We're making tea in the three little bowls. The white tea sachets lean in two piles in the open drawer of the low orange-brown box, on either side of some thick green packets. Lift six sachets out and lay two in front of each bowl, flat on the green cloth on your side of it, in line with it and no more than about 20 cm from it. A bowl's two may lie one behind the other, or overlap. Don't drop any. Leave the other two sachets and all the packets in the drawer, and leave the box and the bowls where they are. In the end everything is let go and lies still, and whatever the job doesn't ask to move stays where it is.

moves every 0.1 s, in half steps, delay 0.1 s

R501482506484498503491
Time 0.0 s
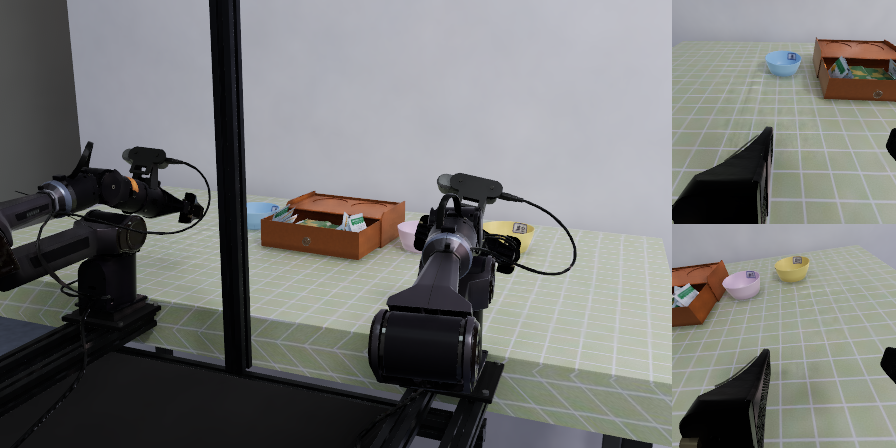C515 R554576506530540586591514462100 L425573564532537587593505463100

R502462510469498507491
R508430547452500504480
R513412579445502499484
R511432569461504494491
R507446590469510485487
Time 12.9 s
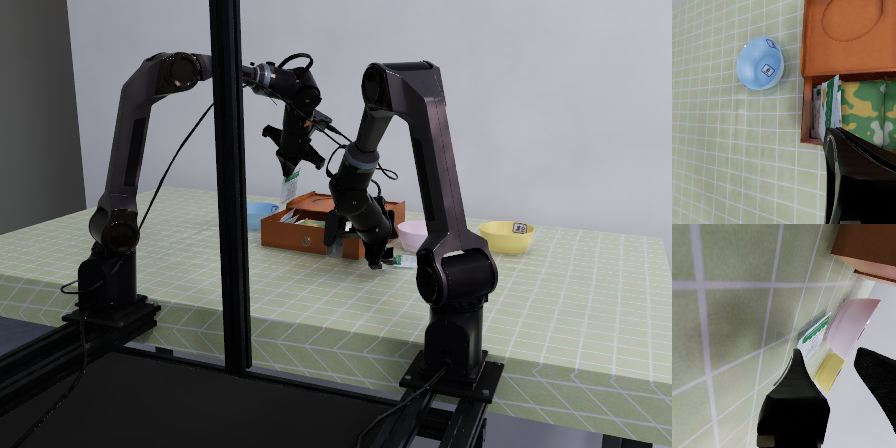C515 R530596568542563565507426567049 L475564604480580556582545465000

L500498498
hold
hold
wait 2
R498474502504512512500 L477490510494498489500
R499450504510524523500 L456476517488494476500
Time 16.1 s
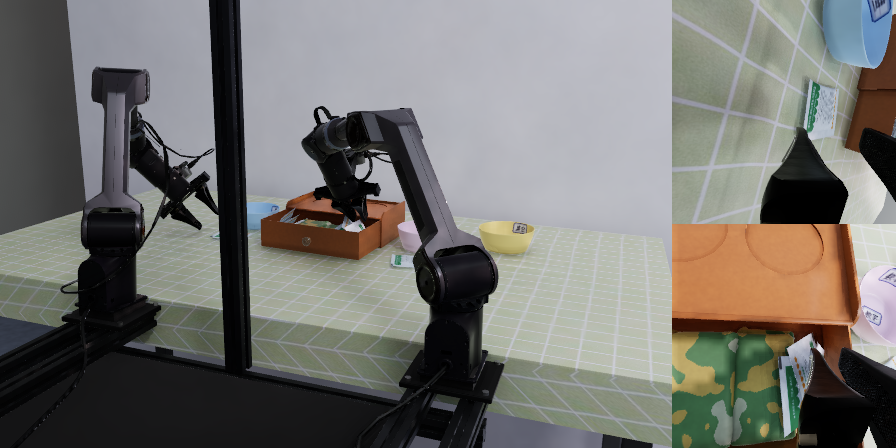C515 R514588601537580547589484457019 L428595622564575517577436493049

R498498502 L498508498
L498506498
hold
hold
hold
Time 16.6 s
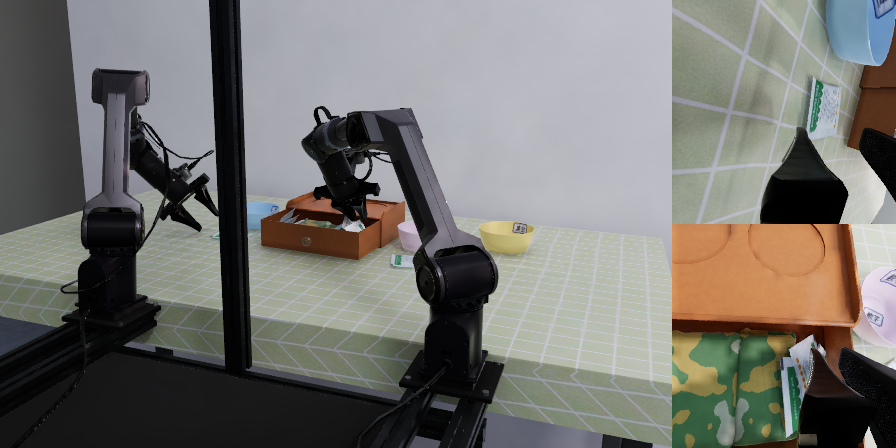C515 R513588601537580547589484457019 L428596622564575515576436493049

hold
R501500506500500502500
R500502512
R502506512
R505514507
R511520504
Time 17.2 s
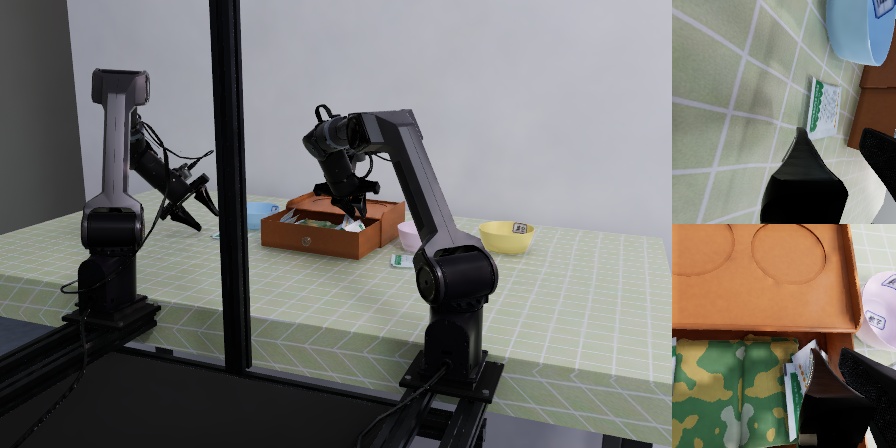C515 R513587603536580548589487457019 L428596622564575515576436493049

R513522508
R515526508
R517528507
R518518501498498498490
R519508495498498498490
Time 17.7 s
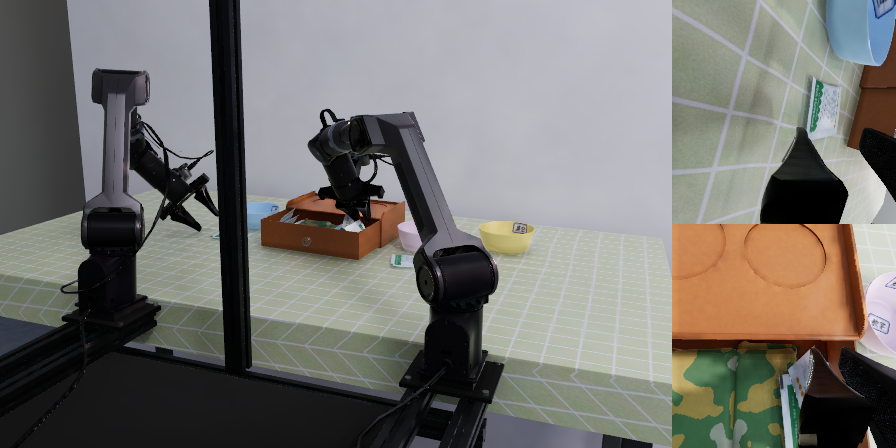C515 R516589605535580549589487456017 L428596622564575515576436493049

R518504489498498498485
R522498486497500496489
R518498489
R516500489495502495500
R515478491495502495500
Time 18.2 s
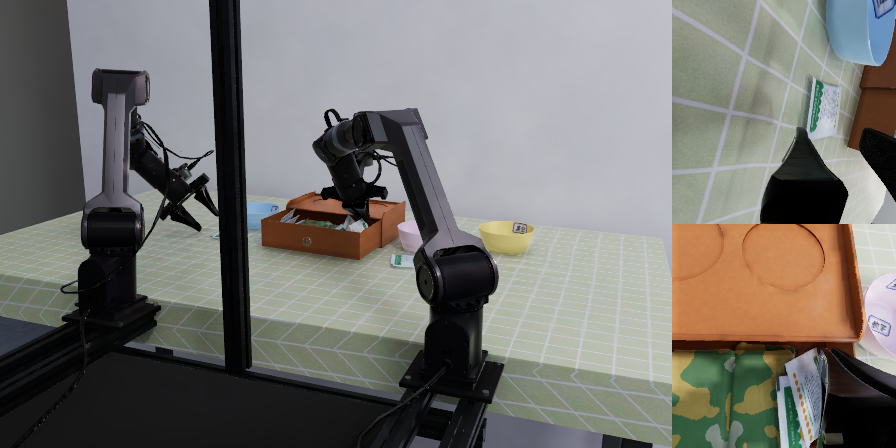C515 R517589604533580550590489458001 L428596622564575515576436493049

R511458492495502495499
R507416495
R504384497
R503378495502498498499
R501390494506496501499
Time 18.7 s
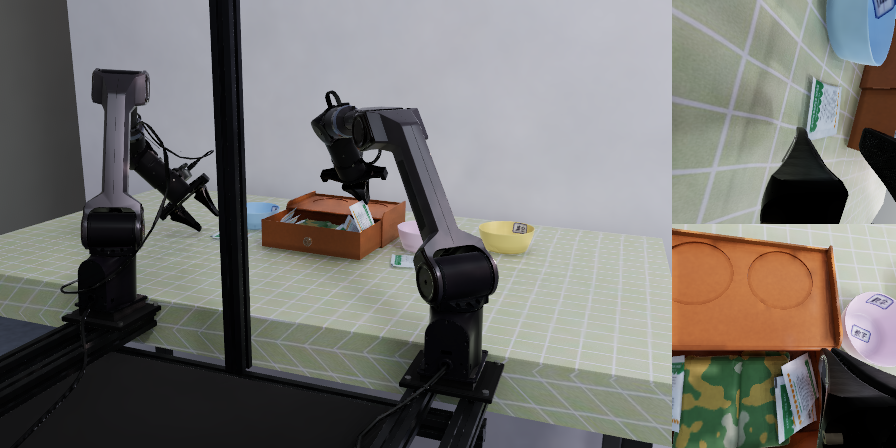C515 R517577605535580549589487457001 L428596622564575515576436493049

R501436494504496501499
R503470493
R503492493
R503498493
R503498493
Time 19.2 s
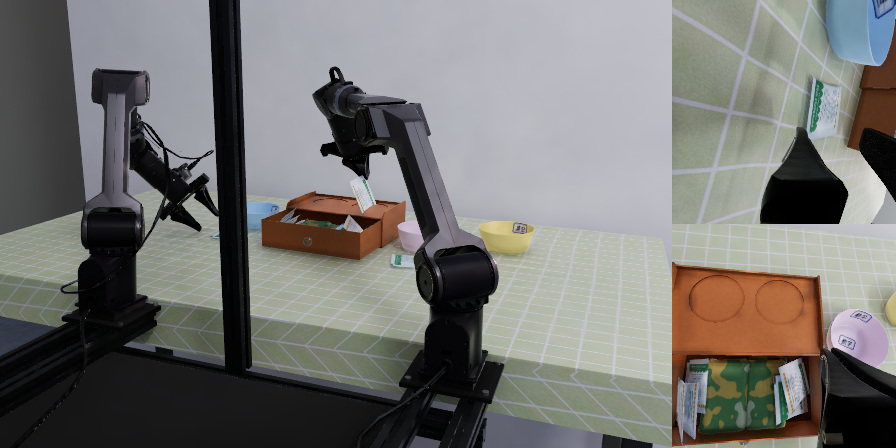C515 R517566605533578553590490459001 L428596622564575515576436493049

R503498495
R503498495
R502498498
hold
hold
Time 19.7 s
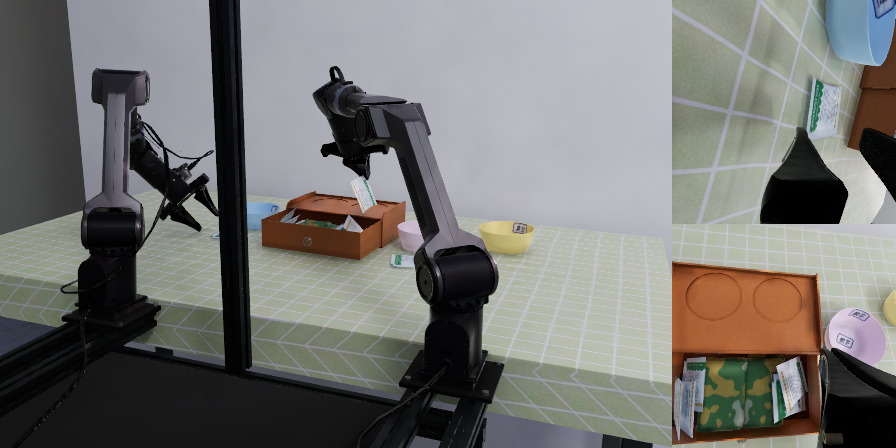C515 R517566605533579552590489459001 L428596622564575515576436493049

hold
R529502491499496494499 L506476499506504513500
R558504480498490488499 L512454496512506526500
R598512470497484482499 L544426487520508547492
R626520465496478476499 L576410479526508561492
R641532461495474472499 L606418468527508566490
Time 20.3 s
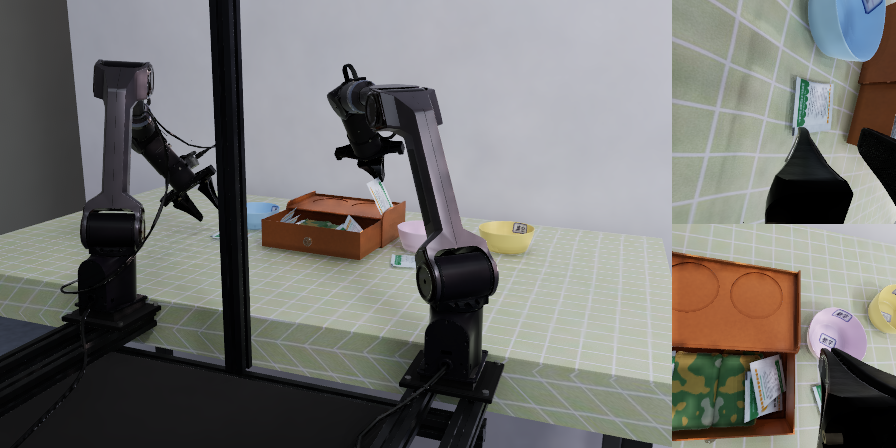C515 R527567600535579551591483463001 L432588621552583518585450485045

R643542458495472472499 L621432460527506566494
R639554459495470470499 L629452459529506564492
R635562460495468470499 L632458466532504562495
R626574465495468470499 L634470474537506563492
R618582468495466470499 L632482476537506565494
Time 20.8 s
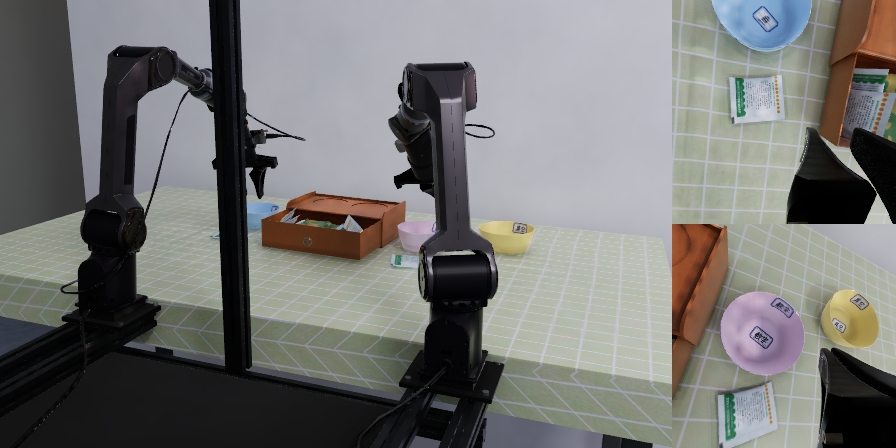C515 R558576590540574553592465480001 L458577612511595529595498469032

R593582477495468472499 L603508483530506562492
R572578484496470474499 L573524490528504558495
R545570493495478485499 L537530502521502541500
R528566497495486493499 L516532510517500528500
R510548498496492499519 L506518511510500513500
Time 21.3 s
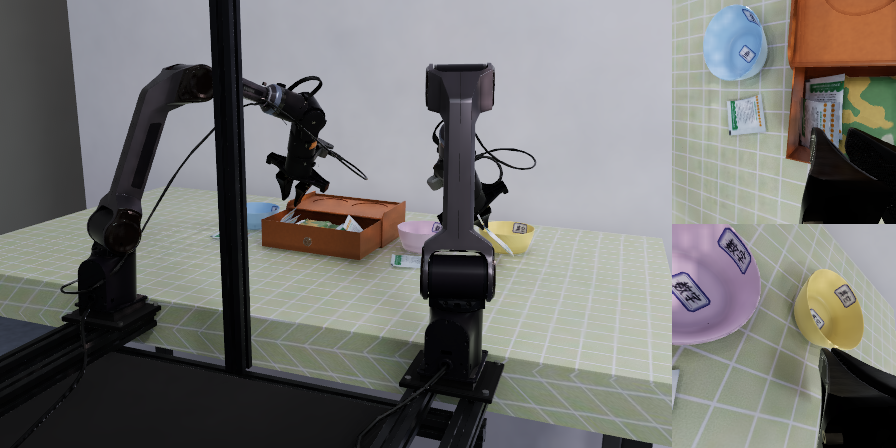C515 R577589586543568559585448497001 L476581609477586546585541466024

R500534498498496500519 L505506507507498505500
R493524497496498503513 L505496503
R493524495 L506494501
R493524495 L506496501
R493524495 L506496501
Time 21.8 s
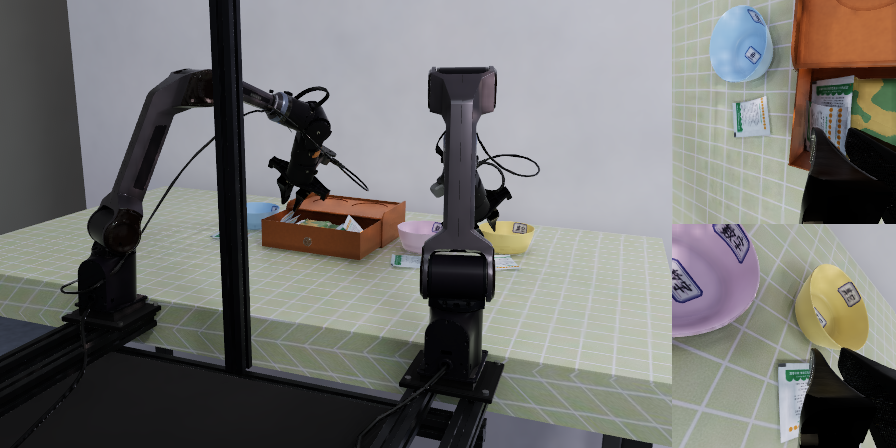C515 R579591586543567560585447499019 L476583610473583548583546468024

R493520495 L506498501
R489520496498500502521 L504498501
R486518498500500502521
R474518500500500500521
R462518502500498500511
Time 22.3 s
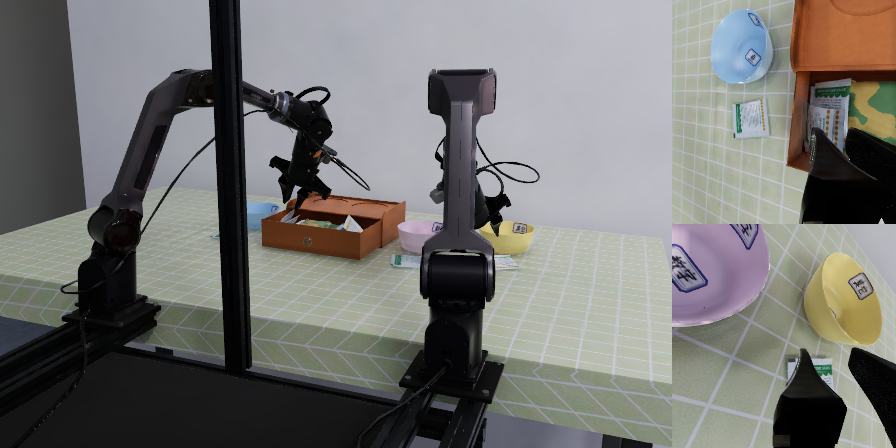C515 R578595585542569559586449499041 L476582610473583549583546468024

R456508501500498500506
R461498498
R479494497
R493492497
R500492498
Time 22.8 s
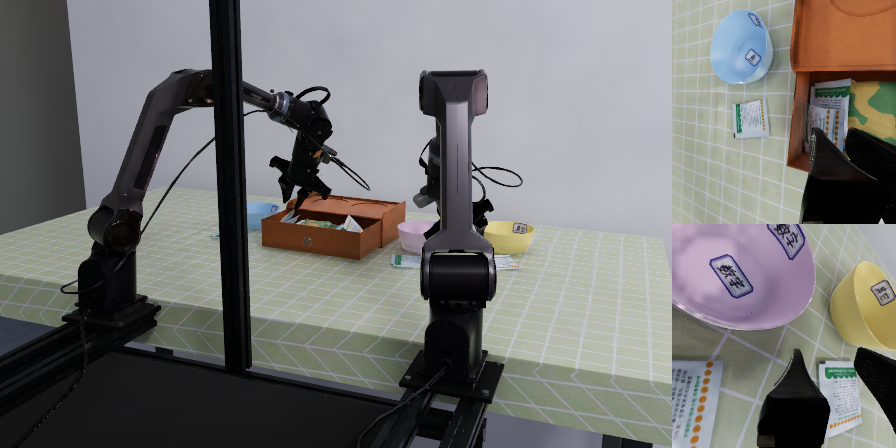C515 R569597585539570560587450502049 L476582610473583549583545468024

R506490499
R504490499
R504490499
R502492500
R500494502
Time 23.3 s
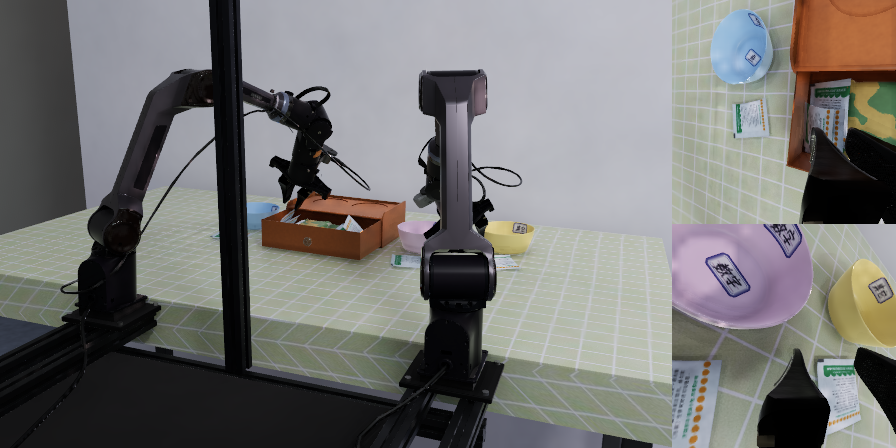C515 R570597585541569559586449500049 L476582610473583549583545468024

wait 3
L500504502500502498500
L499506506502504498500
L497508507
L495512505
L491514506
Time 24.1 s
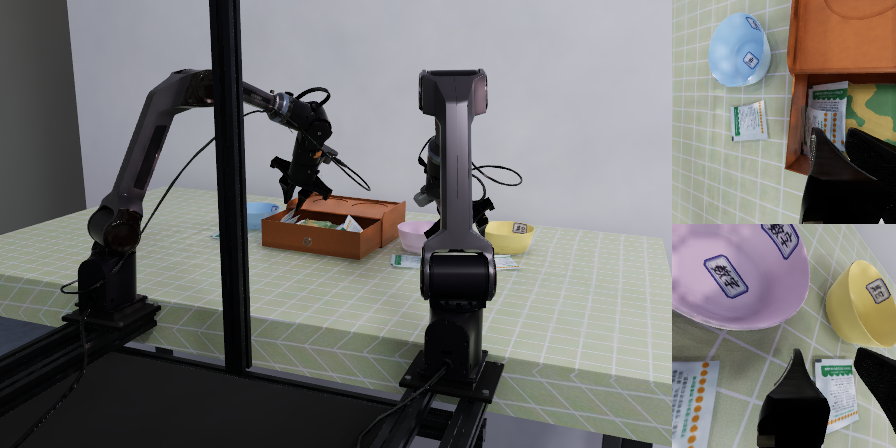C515 R570596585541569559586449500049 L477583611475583550583545467024

L489516508
L487518510
L487520510
L487520508
L487520508
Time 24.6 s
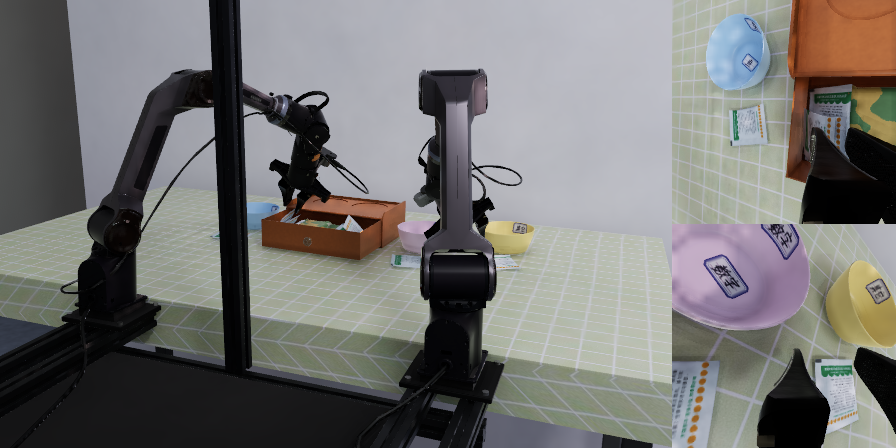C515 R570596585541569559586449500049 L476585612475583551583545467024

L487514506498500500477
L487508504498500500477
L488506502498500500490
L490504500
L498484498
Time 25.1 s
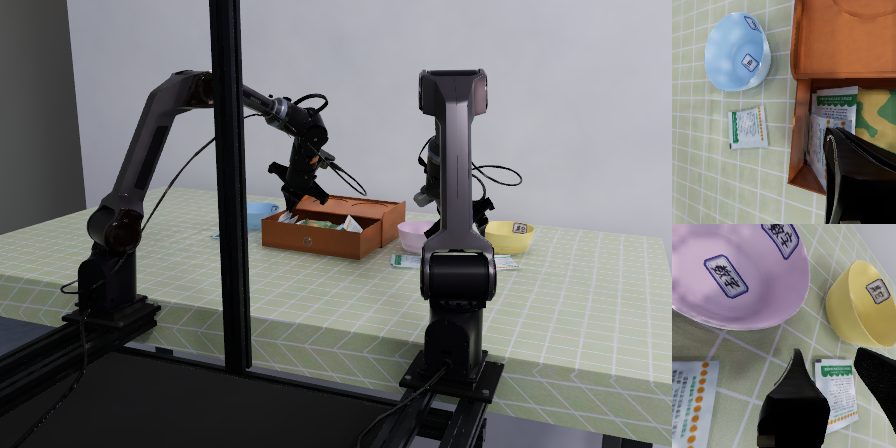C515 R570596585541569559586449500049 L476586613476583551583545467000

L507462495
L517420491502502498500
L522388484503504493500
L519382483506508489500
L514386484508512487500
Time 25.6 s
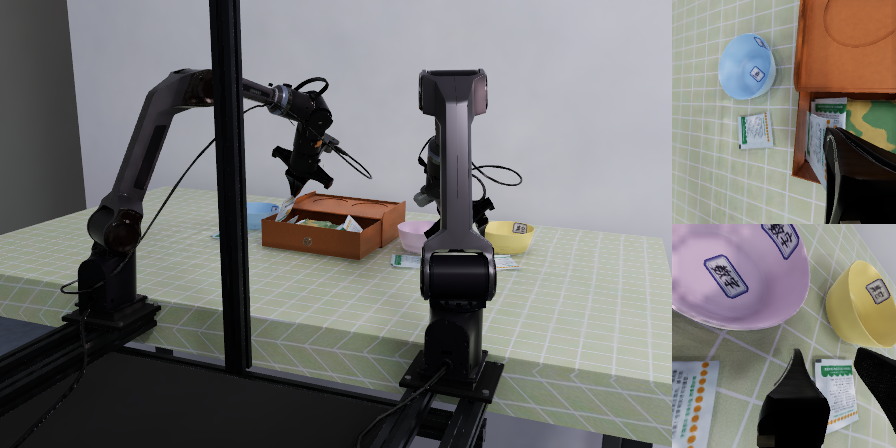C515 R570596585541569559586449500049 L479574614478582553583544467000

L506428487504508489500
L500464490501504494500
L499486492
L499494492
L499494492
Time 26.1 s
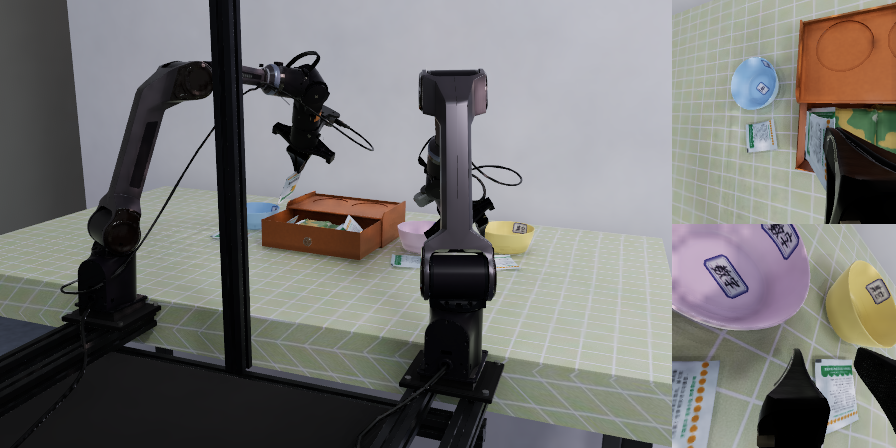C515 R570596585541569559586449500049 L480563613484581557584541465000

L499494492
L499494492
L497494494
L498498498
hold
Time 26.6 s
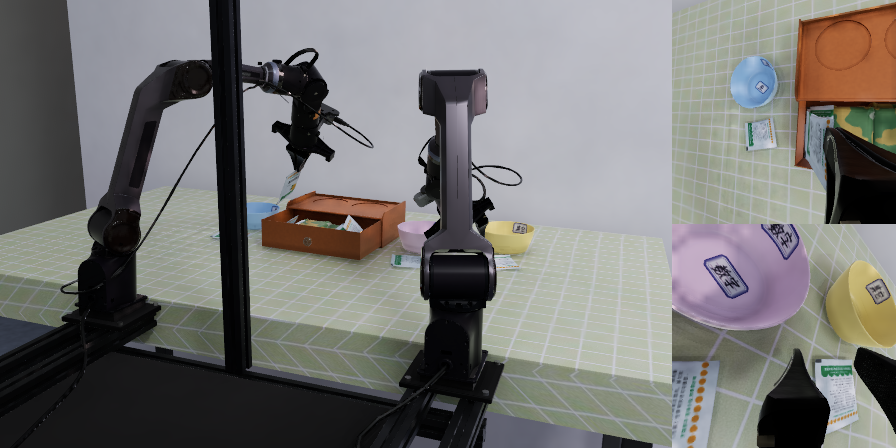C515 R570596585541569559586449500049 L480562612485581556585540465000

hold
hold
R494472501500502502500 L474490502494498489500
R488446502501504504500 L452476502488496478500
R459416507501508508494 L410472507479494457500
R431402509502512512494 L385472513474492439500
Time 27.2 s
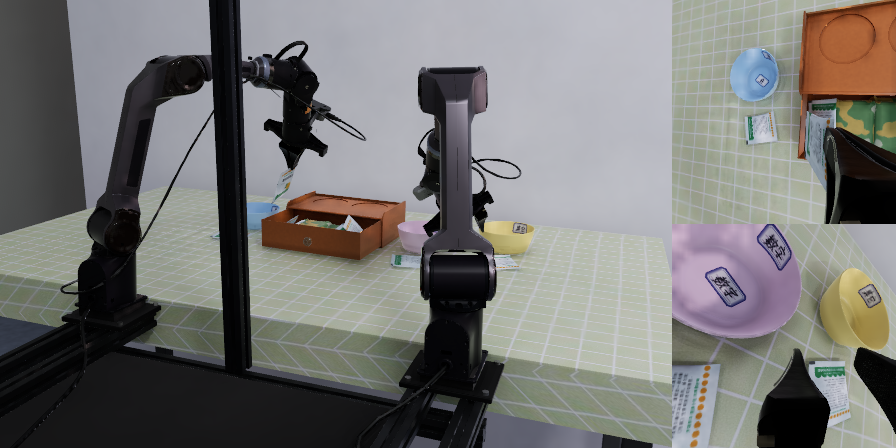C515 R569591586541569560586449499048 L475560611489585552588532465000

R395414513502512514491 L369500515470490430500
R373428515500512514494 L368524513469490424500
R361452519500510514493 L379558514471490424500
R355466520500510514495 L389578514471490424500
R354490524500512514493 L409594515474488425500
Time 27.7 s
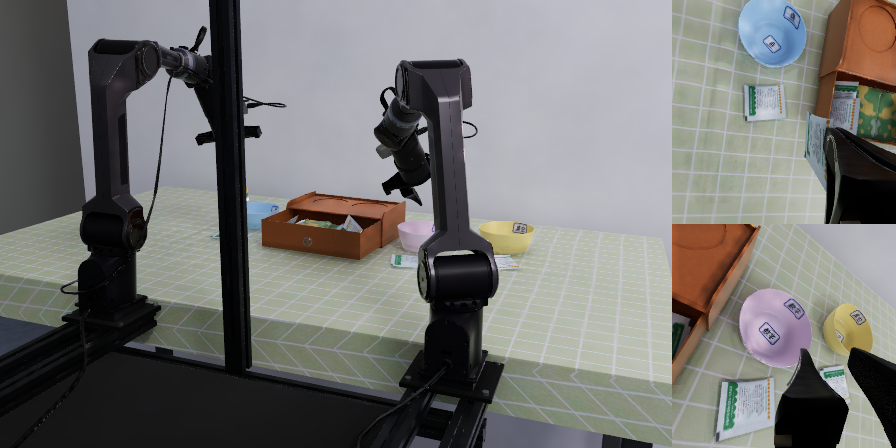C515 R543572591541570559589456490035 L444566612533590528593474474000

R352508526498514514495 L424608517474488427500
R359528529498514514493 L449612508475490437500
R363542531498514514495 L468606503477492447500
R389560528498514514493 L486584500486496466500
R415574528498514512495 L494566501492498479500
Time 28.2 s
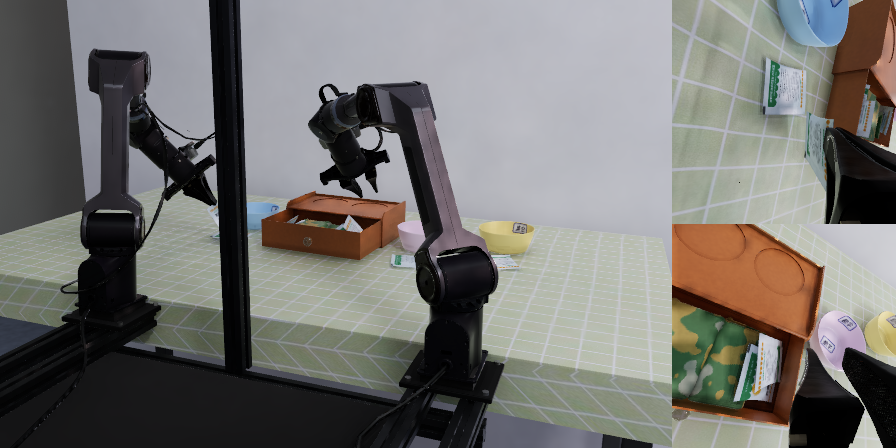C515 R513575598539572558592464483024 L433587614565574519576436489000

R455574522498512511500 L498540498496500488520
R483568517497508507500 L500522498497500494520
R497546509497506505500 L494520499497498496534
R499526506 L488526500497498496522
R499514506 L474532500497498496521
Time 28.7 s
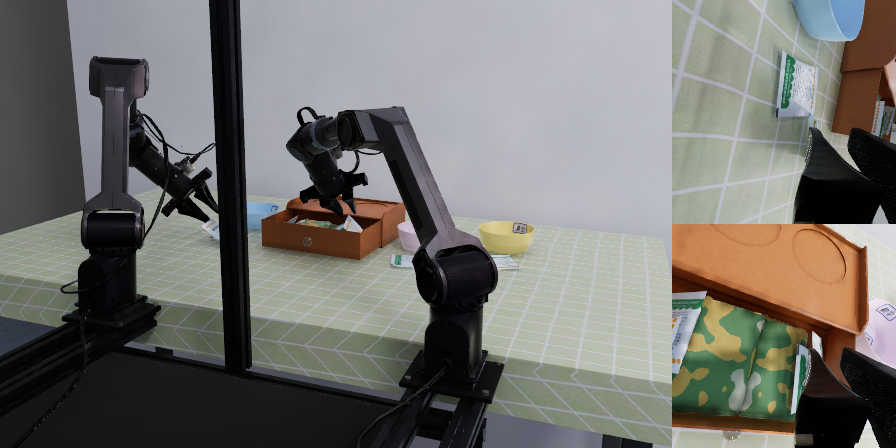C515 R507585601539574554592467479022 L433591614567572519574434488033

R499510504 L464536502495498497512
R501512504 L460526503496498499506
R500512502 L462512502
R502510502 L474502502
R502506502 L486502500
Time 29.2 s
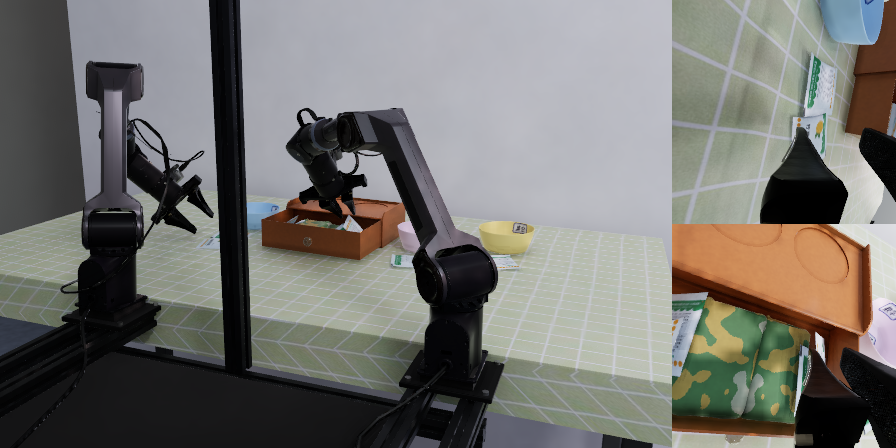C515 R507586601539575554592468478022 L426594615567571520574433491050

L494506499
L496508499
L496506499
L496508499
L498506498
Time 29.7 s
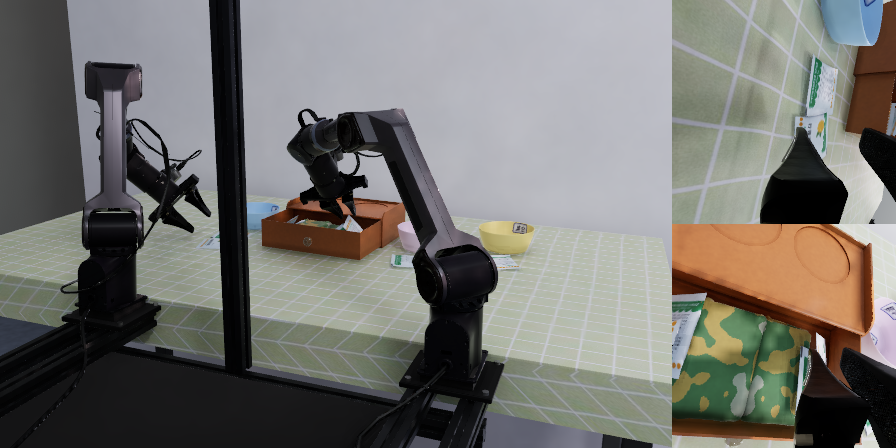C515 R507586601539575554592468478022 L425594615568571519573433491050

L498504498
hold
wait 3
R499506504500500498500
R500510510497500496500
R502510512
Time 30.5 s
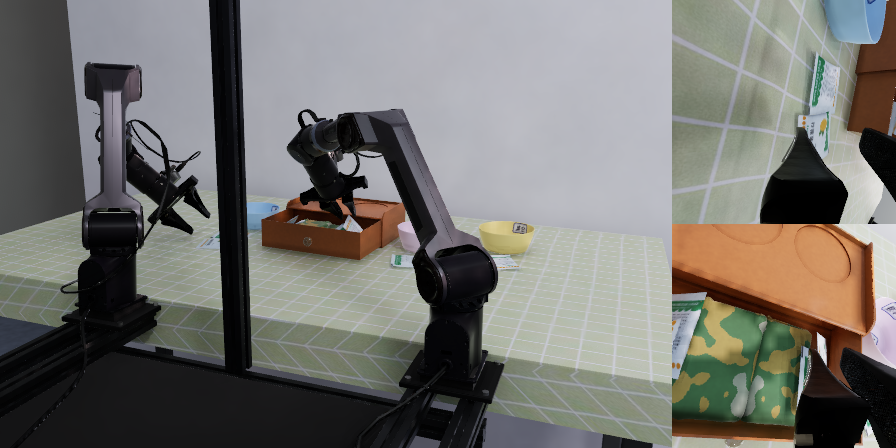C515 R507587602539575554592468478022 L425595615568571518573433490050

R508506509
R513502506
R515502508
R515504508
R513504508
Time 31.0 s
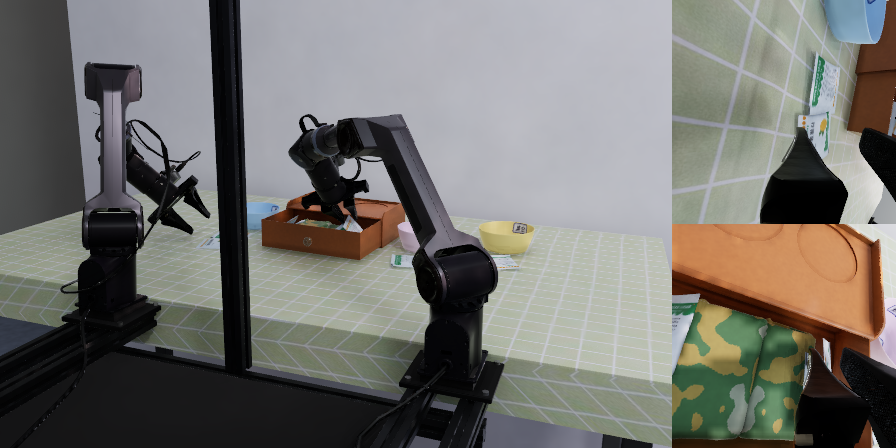C515 R509589603540575553592468477022 L425595615568571518573433490050

R512504510
R510504511
R511496506500498498488
R512486502500498498488
R512482500500498498483
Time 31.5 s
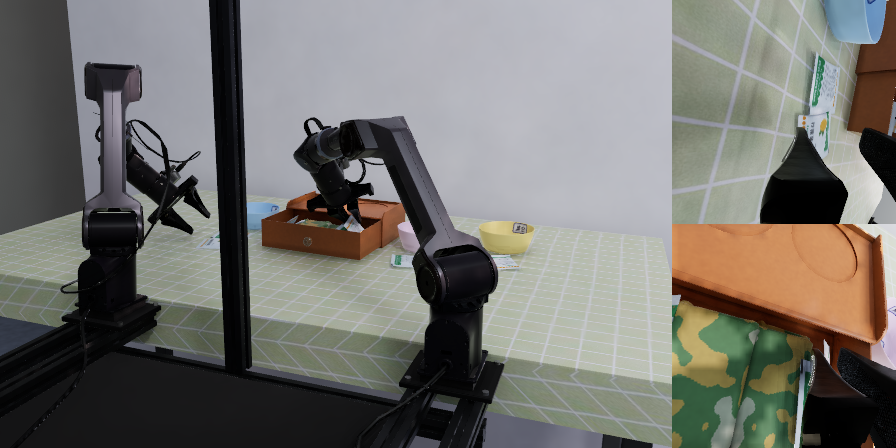C515 R511591604540575553592467477014 L425595615568571518573433490050

R512478498502498498488
R508478497
R506480497
R500462498496500499500
R491442497492502499498
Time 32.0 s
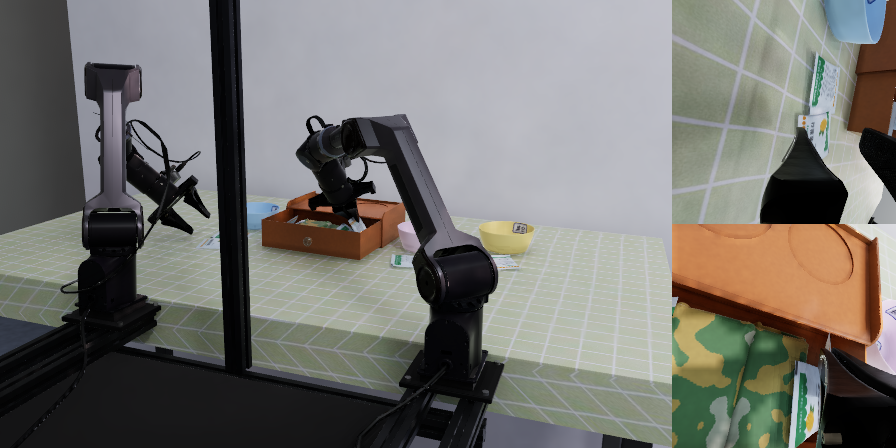C515 R512589604539575553592468478002 L425595615568571518573433490050

R484402499496498503498
R479380497503494504498
R481382497509488505498
R482382499515486504498
R488414500512490502498
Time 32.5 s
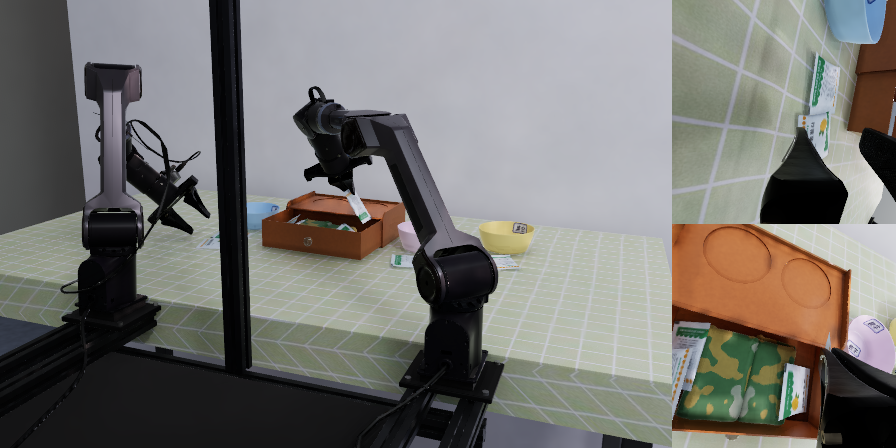C515 R509573605536576554593471480002 L425595615568571518573433490050

R494446499508494501498
R495474497
R497484494
R497484494
R497484494
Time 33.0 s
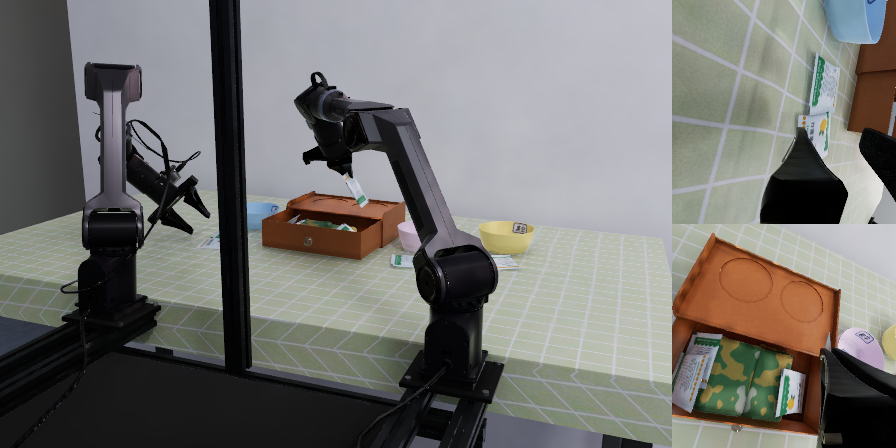C515 R508566606533574558594473481002 L425595615568571518573433490050

R497486494
R497492496
R497496496
R500500498
hold
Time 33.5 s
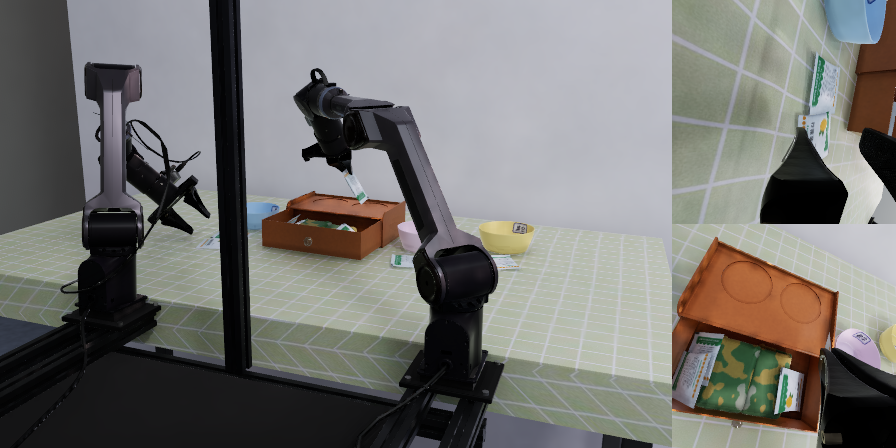C515 R508564606533574559594472482002 L425595615568571518573433490050

hold
hold
hold
hold
hold
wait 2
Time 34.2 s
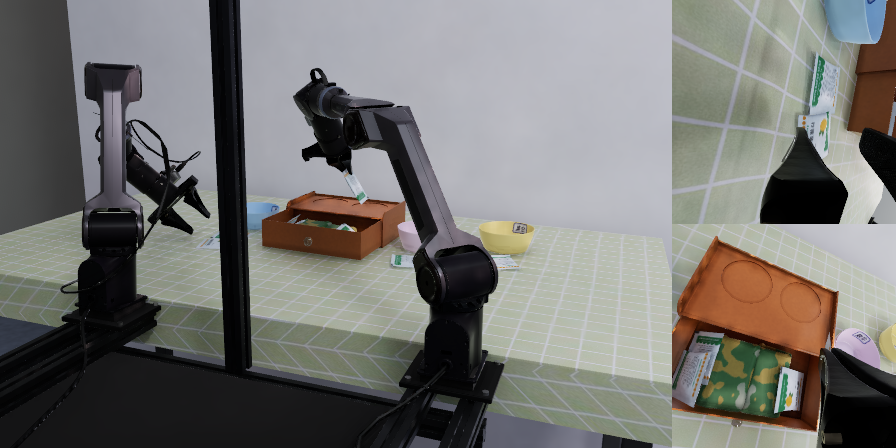C515 R508564605533574559594472482002 L425595615568571518573433490050

hold
R524494486497502496498 L494472499502496500500
R550490470497504494498 L489446498502492502500
R589490449496506490498 L472416492502486502500
R620492440498510490498 L460398488502482502500
R637506431498512488498 L453412487502482502500
R642518428498512488498 L453430487503482504500
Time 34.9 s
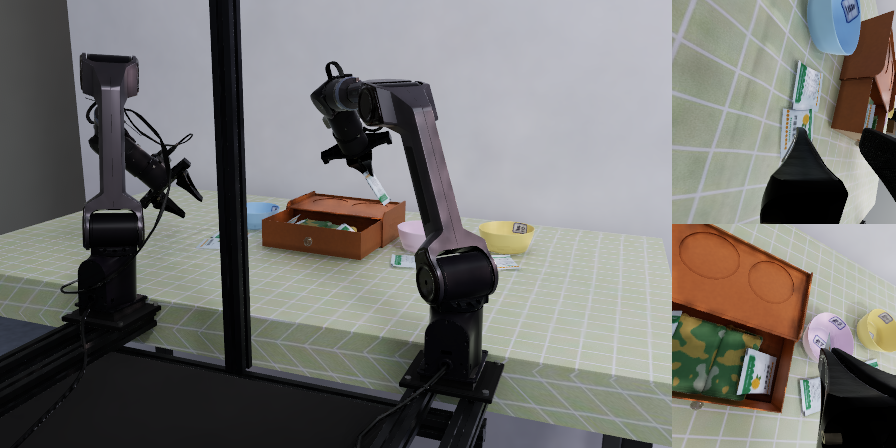C515 R521563595539575554592466481002 L420583614566571524574433495050

R638534427498510486498 L470458491502488502500
R634546427498510486498 L485478494500494502500
R628558430498510486498 L496488499
R625566433498510486498 L500492500
R618576438498510486498 L500490500
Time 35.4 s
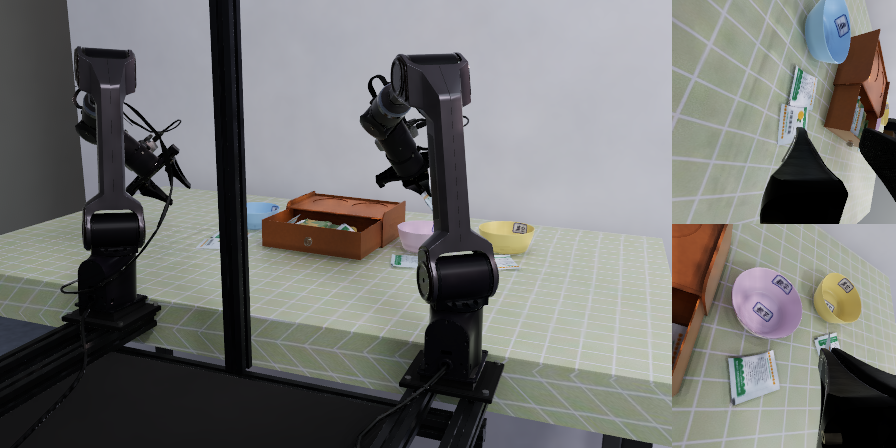C515 R550572578550573547587457476002 L415578613564572528575434499050

R612582441498510486498 L500490502
R592580455498510486498 L500492502
R577574465498510488498 L500494500
R553562479499506492498
R538558486497504494498
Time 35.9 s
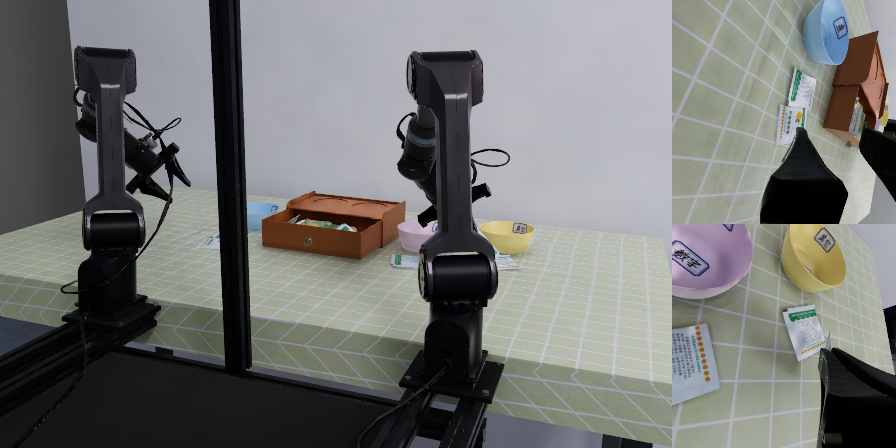C515 R569587567559569542581449471002 L415577613563572529575434499050

R521538492497502496518
R512524498498502498518
R506514499498502500513
R506512499
R506512499
